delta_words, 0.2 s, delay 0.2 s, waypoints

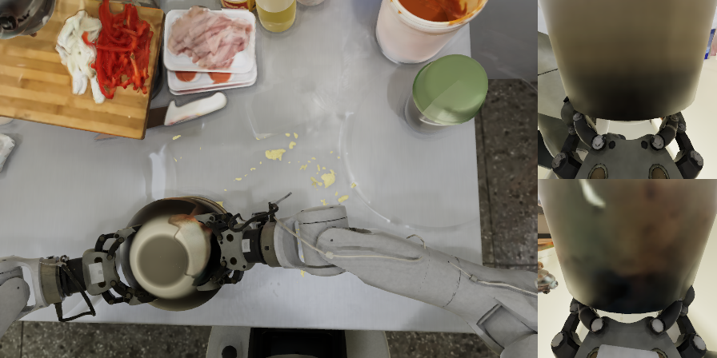R -187 733 -31, -93 35 -9, 14 14 -98, 116. L -258 729 -44, 92 34 19, -15 -14 98, 114. Camera 855, -7 99 13, 100 7 0

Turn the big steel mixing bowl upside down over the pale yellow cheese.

R left 6 up 6 away 3 tipnear 2 tipleft 1 close 6 L right 7 up 4 away 7 tipnear 1 tipright 2 close 5
